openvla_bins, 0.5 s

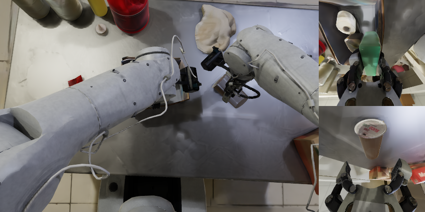R 261 -60 775, 19 29 94, 70 -71 8, 120. L -16 -33 719, -2 12 99, 15 98 -12, 31. Camera 861, 2 -9 -100

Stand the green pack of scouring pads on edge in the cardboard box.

128 128 128 128 128 128 255 124 129 151 124 129 127 0
